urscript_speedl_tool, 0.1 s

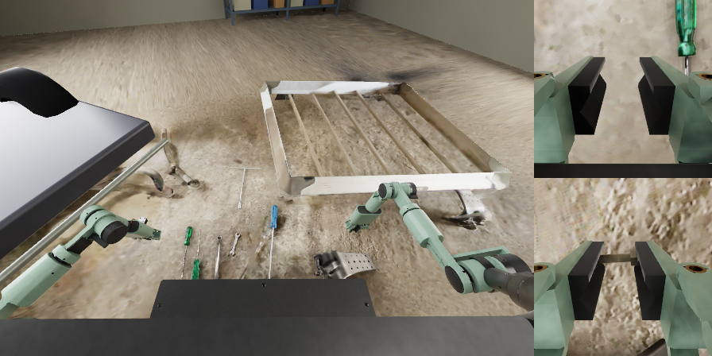R 414 910 502, 0 100 10, 100 0 1, 21. L -451 811 409, 0 95 30, 100 0 0, 22. Base. Camera 957, 1 74 67, 100 -1 0

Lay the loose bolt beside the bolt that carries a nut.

speedl(in_tool([-0.008, 0.005, 0.003, 0.00, 0.00, 0.00]), a=5) # right
rq_move(218) # right
speedl(in_tool([0.000, 0.000, 0.000, 0.00, 0.00, 0.00]), a=5) # left
rq_move(174) # left
set_base([0.000, 0.000, 0.00])
